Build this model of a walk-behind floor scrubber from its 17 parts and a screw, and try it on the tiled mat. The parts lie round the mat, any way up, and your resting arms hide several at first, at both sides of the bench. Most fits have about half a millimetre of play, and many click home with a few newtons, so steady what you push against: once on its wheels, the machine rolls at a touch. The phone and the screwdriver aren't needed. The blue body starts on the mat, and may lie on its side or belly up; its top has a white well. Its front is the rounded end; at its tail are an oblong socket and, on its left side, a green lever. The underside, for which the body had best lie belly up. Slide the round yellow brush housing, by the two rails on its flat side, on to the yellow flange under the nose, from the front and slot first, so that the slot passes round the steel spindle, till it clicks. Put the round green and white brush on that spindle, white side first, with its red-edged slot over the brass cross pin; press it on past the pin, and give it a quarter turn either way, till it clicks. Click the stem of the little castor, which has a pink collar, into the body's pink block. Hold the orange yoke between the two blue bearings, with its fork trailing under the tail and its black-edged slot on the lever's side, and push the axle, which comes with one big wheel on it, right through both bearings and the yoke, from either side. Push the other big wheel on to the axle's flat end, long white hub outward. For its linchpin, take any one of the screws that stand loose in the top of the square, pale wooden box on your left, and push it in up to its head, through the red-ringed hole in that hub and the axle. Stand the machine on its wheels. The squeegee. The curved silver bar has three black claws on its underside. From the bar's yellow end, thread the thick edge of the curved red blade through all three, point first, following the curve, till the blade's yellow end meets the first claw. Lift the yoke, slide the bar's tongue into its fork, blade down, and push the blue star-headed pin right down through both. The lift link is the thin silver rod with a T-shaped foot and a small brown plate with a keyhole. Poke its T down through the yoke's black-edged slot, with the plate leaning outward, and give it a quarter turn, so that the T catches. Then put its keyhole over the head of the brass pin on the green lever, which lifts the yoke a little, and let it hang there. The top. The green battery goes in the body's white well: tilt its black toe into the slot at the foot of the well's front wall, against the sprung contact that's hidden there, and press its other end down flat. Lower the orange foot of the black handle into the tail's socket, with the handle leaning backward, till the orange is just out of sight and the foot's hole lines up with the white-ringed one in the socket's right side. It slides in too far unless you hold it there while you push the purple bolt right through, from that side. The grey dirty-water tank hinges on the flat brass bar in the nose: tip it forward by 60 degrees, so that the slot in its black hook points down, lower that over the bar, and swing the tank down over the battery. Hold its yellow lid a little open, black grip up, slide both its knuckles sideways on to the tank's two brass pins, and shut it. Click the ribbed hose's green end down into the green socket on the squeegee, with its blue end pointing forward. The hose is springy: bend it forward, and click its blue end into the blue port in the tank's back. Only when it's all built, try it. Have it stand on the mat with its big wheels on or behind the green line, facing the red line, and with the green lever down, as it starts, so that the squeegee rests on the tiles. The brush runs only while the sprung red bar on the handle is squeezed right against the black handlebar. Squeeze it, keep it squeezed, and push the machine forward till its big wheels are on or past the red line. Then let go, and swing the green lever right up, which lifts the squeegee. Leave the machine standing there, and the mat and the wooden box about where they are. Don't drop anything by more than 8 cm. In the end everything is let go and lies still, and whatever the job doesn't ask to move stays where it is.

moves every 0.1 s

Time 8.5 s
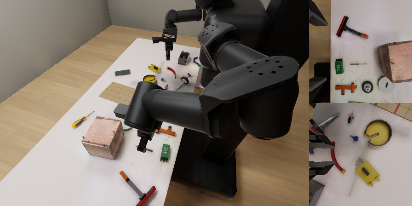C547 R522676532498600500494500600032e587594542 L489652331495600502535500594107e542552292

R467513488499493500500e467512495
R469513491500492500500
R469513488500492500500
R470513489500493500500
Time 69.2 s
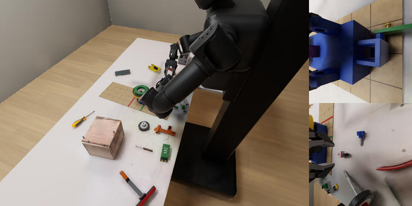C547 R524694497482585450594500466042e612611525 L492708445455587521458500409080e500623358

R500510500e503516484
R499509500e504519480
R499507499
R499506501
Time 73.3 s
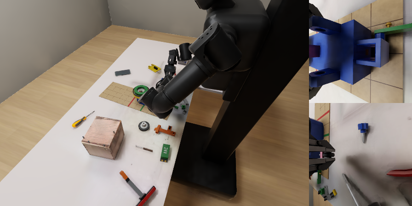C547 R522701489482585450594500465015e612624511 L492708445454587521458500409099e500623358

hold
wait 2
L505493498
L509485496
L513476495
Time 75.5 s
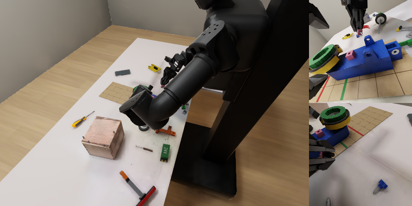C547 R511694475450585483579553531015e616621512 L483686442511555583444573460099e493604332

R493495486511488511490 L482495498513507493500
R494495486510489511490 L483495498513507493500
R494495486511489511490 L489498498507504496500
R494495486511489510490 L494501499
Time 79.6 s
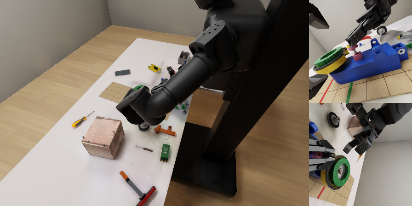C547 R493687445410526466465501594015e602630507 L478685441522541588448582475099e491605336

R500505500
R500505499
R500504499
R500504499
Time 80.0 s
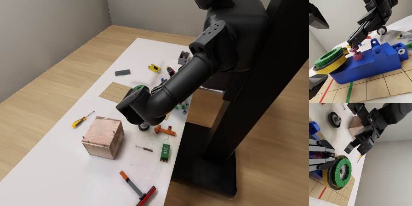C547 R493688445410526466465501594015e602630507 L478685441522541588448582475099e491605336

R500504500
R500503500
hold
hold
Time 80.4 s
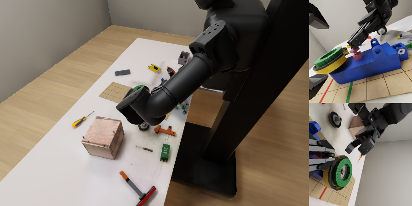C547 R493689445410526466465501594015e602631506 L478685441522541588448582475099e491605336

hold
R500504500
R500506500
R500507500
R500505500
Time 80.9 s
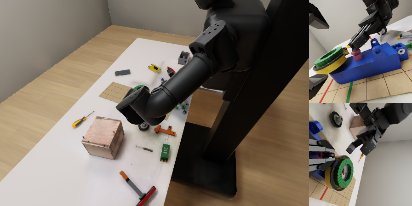C547 R493691445410526466465501594015e601631505 L478685441522541588448582475099e491605336

R500505500
R500504500
R500503500
R501503500
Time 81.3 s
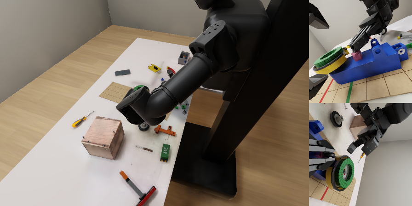C547 R493691445410526466465501594015e601632505 L478685441522541588448582475099e491605336

R501503500
R501503501
R501503501
R501503500
R501503500
R501503501
R501503501
R501503500
R501503500
R501503500
R501503501
R501503501
R500502500
R500500500
R500500500501500499514
R501501500501500499510
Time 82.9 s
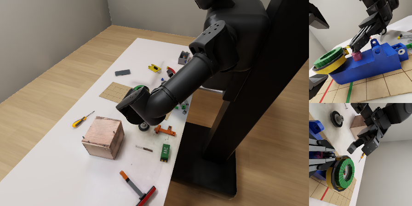C547 R493692445410527466465500594020e601632505 L478685441522541588448582475099e491605336

R501500501500500500508
hold
hold
hold
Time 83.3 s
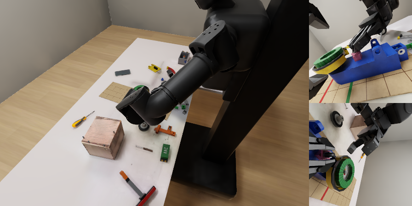C547 R493692445410526466465500594024e601631505 L478685441522541588448582475099e491605336

R507498503
R514496505
R518494507
R519493507
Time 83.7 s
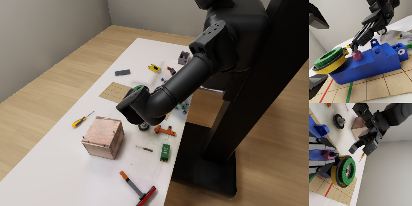C547 R498690447410527466465500594024e605629508 L478685441522541588448582475099e491605336

R519494507
R519494507
R517484510501499498524 L503501496496496494460
R515473512502498496524 L506502491492492488460
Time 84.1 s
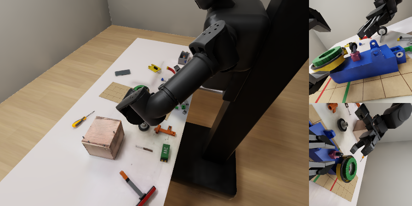C547 R506686451411529465464500593038e609623514 L478685440521544587454583469079e492604335

R517479518503497495516 L506502489491491486460
R522492521503496494500 L506502489491491486477
R524499523504496493500 L506502489490490486489
R523499523504495493500 L507502489490490486500
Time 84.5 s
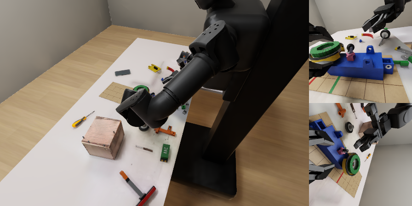C547 R515683460416539462459499591047e612610526 L481686436518552583478585452047e493603331

R523499523504495493500 L508502489491491486500
R524499523504496493500 L508503488491490486500
R524499522504496493500 L507503488491489487500
R524499522504495493500 L507503489492489488500
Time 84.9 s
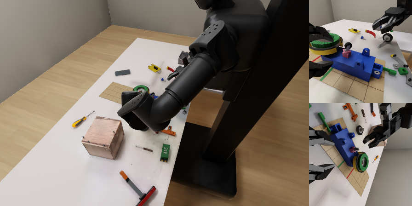C547 R525683470423550460453498588047e612597535 L484687431517560578503579439047e495602328

R524499523503495493500 L507503489492488488500
R523499523503496492500 L508503489492487488500
R523500523504496492500 L508503489492487488500
R524499522504495493500 L508503488491488487500
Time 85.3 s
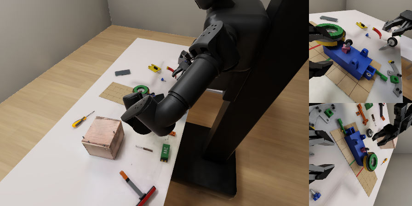C547 R535683480432560458447499585047e609584541 L486689426514566573529568433047e498601323

R524499523504495493500 L508503488491488488500
R525500523504495493500 L507503489492487489500
R525500522504496493500 L509503489492487488500
R525500523504496492500 L509503489492487489500
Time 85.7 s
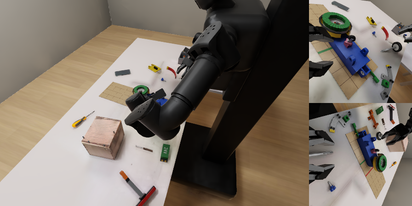C547 R545683489442569458441500581047e604572545 L489690422513573567552553433047e501600318

R525500523504495492500 L508502489492486490500
R524500523504496492500 L509502489492485490500
R525501524504496492500 L509502489493485490500
R525500524504495493500 L510502489493486490500
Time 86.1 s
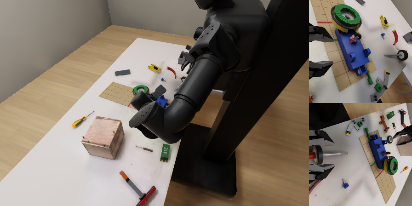C547 R555683499453577458436502577047e600562546 L491691417509579561573536442047e504599315

R525501524504496493500 L509503488492485490500
R525501524504496492500 L509502489492485490500
R524505523504496492500e488489501 L508502489493485490500
R522510523504496493500e491496501 L507502490494485491500
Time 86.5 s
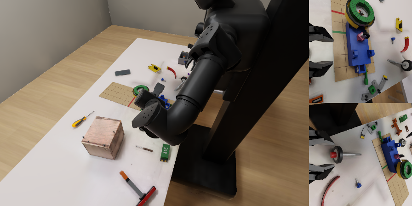C547 R565685508464584460432505573047e596557546 L494692412508584554589519457047e506599313

R514521513502498496500 L508502489493484492500e508504496
R505530505 L508502489493483493500e508505497
R500519499 L509502490494483493500
R498505500 L508502489493484493500
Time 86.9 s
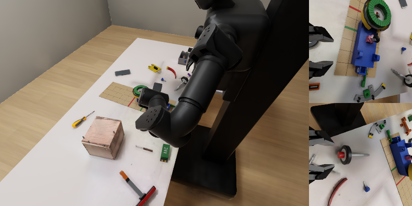C547 R567693511466586461431506572047e599563546 L497694408504589546598505480047e508600312

L508502489493484493500
L508501491494484493500
L508502490494484493500
L507502490494483494500
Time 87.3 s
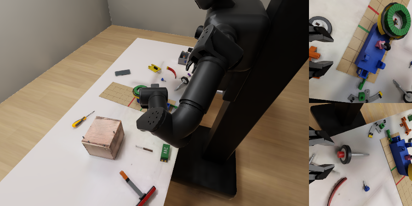C547 R567693511466586461431506572047e599563546 L500694403503592538600495505047e509602313

L507502490494482495500
L507502490494483496500
L507503489494483496500
L508503489494482496500
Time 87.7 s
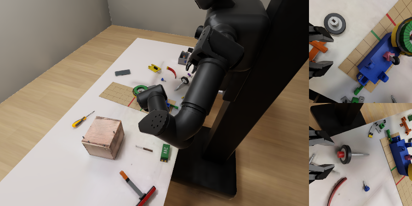C547 R567693511466586461431506572047e599563546 L502695399499595530594491532047e511605313

L508503489494482495500
L508503488495482495500
L506504488495482497500e514507496
L508504487494482497500e515507496
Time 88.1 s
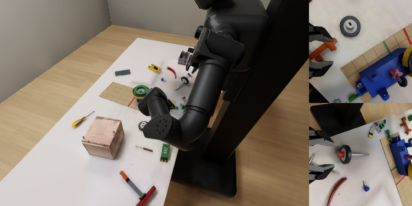C547 R567693511466586461431506572047e599563546 L505696394497598521582490557047e516607311

L509504490495481497500
L508504489495481498500
L510504488495482498500
L510503487496482498500
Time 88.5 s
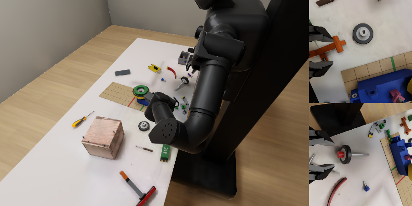C547 R567693511466586461431506572047e599563546 L507697390494599513562494578047e520608310

L509502489496483498500
L508502490496486499500
L507502493497488499500
L506501495498494499500
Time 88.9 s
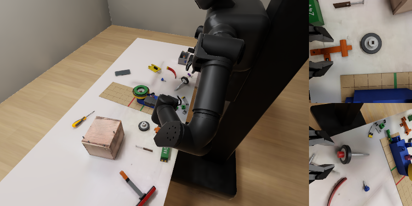C547 R567693511466586461431506572047e599563546 L509698386493600507546497589047e524608308

L505501496499494499500
L504501494498491500500
L506502493497490499500
L506501495498492499500
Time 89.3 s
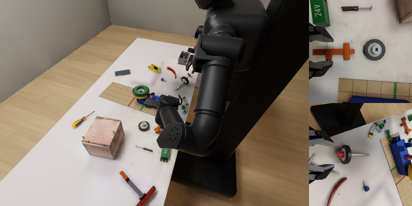C547 R567693511466586461431506572047e599563546 L510699384492600503535500594047e525608307

L504501498499496499500
L503500499
hold
hold
R501500500502500500500 L502500500
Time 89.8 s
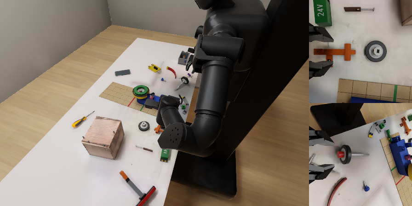C547 R567693511466586461431505573047e600564546 L511699384493600502533501595047e526608307

R501500499503500501500 L502500500501500500500
R496511493 L501514501
R492524489 L499528500
R488524489 L501529500
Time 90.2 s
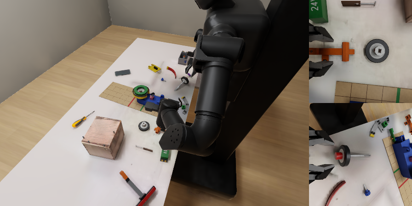C547 R566699508466586463431504572047e603569545 L511706384493600503533500595047e527611309

R488519493 L500524500
R491516495 L499520501
R492514495 L499518500
R495508498 L500510500
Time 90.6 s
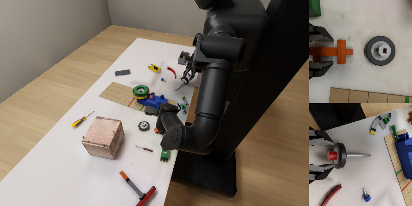C547 R563705505466586463431504572047e607577543 L511713384493600503532500595047e528615311

R497502500 L500502500
R499500502501500500460 L500500501500500500460
R499500501501500500460 L500500501500500500460
R498499500500500501464 L500500500500500500466
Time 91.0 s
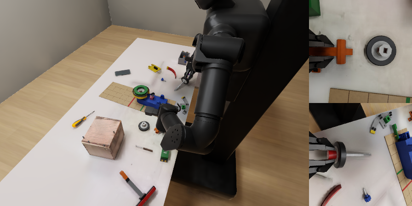C547 R563706505466586463431504572023e607578543 L511714384493600503532500595020e528615312

R498499501500500501477 L500500500500500500481
R499500501500500500477 L500500500500500500481
R500500501500500500477 L500500500500500500481
R499494501 L500494500
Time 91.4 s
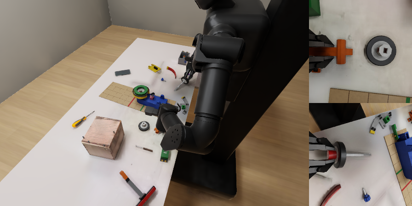C547 R562705505465586463431503572023e607577543 L511713384493600503532500595020e528615311

R499488501 L500488500
R500474500 L499475500
R501464499 L499464500
R502476500 L499476501
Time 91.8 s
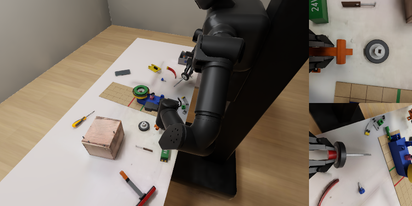C547 R562695505465586463431503573023e602568546 L510703384493600502532500595020e527611309

R503493499 L500493501
R502500499
hold
hold
R489501493495497497490 L501487507
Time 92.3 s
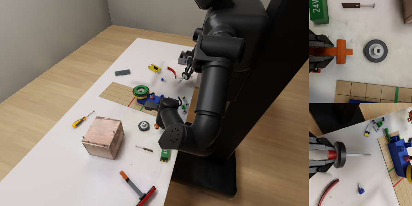C547 R562695504467586461430506571023e601567546 L511702384493600502532500595020e526610308

R478502487491494495490 L501474515499501499490
R475500494494497499490 L499479514
R475500493493497498490 L498489520
R473502488490494494490 L501493527500502499490
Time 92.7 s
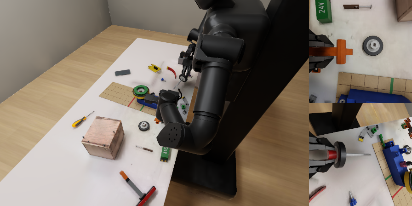C547 R555695499478582448426521564023e604575544 L511695391494600501533501594020e525613312

R463501487489494496490 L503492534501503498490
R462501487489494497490 L501493533
R463502487489494496490 L502493532500502499490
R462502487489494496490 L503493532499503498490
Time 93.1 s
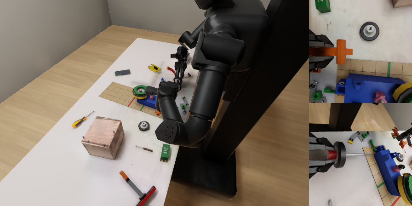C547 R543697492492573432422538550023e605593539 L513692404496600500536501593020e523622322

R462501487489494496490 L501493533e485513528
R463501486488494495490 L501493533500502499490e479508527
R468501483492496497490 L501493532500503499490
R472501480495498499490 L501493532500503499490
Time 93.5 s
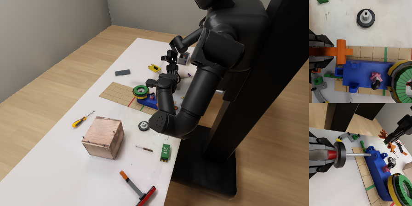C547 R531697485502563422422549538023e598609533 L514689417499600500538500592020e515625333

R486500488497498499490 L500493531499503499490
R494500497 L499493530
R499501502 L498496518
L499497515500502500490
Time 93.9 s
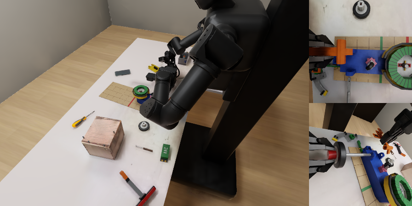C547 R528697483503562421421550536023e595611531 L514687427500600500541500591020e504623343

L501497517e483493520
L500495518500501500490e481491521
L499497512
L499502508500501500490
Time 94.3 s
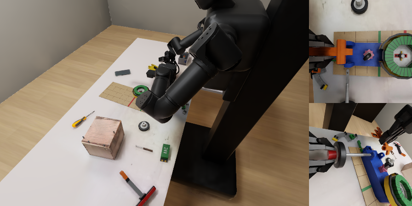C547 R528697483503562421421550536023e595611531 L515686433501600499541500591020e499621350

L500506504e489492509
L500507503e487489508
L498507502
L499507503
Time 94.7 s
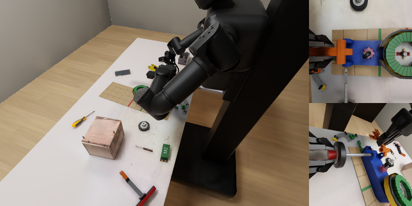C547 R528697483503562421421550536023e595611531 L515689434501600499542500591020e496618352

L500507503
L500504502e489490508
L501502501e488489506
L497499500
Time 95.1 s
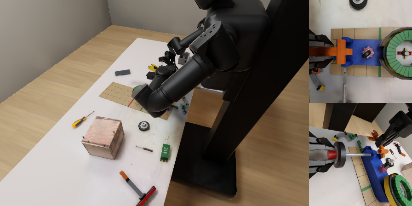C547 R528697483503562421421550536023e595611531 L515690434501600499542500591020e494616354

hold
hold
hold
L500501501
L500502501
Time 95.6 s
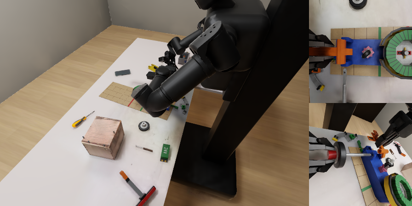C547 R528697483503562421421550536023e595611531 L515691434501600499542500591020e493616354

L500503500
L501504500e491490506
L500504500e489489508
L498503499
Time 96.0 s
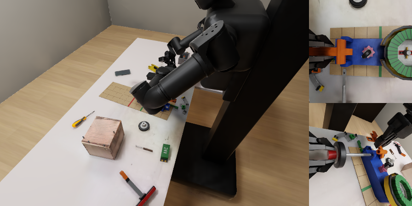C547 R528697483503562421421550536023e595611531 L515692434501600499542500591020e491613356

L499504500
L500505501
L500505501e494493507
L500505500e493492507
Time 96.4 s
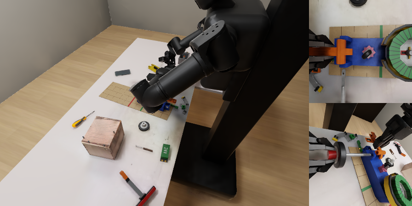C547 R528697483503562421421550536023e595611531 L515694435502600500542500591020e490613357

L498506499
L499507500
L499507500
L500507499e497497506
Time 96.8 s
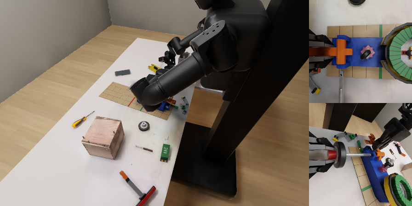C547 R528697483503562421421550536023e595611531 L515696435501600500542500591020e489612358

L501506499e496495506
L499504500
L499503500
L499502500
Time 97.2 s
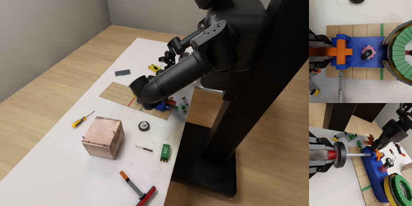C547 R528697483503562421421550536023e595611531 L515698434501600499542500591020e488611359

hold
Le498497503
Le498497503
hold
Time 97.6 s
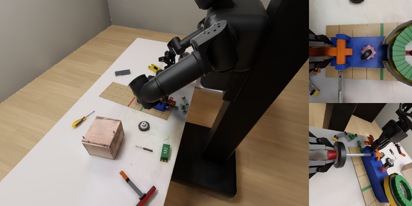C547 R528697483503562421421550536023e595611531 L515698434501600499542500591020e488610360

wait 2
R499500499
R498500498
R498500498
R499500497
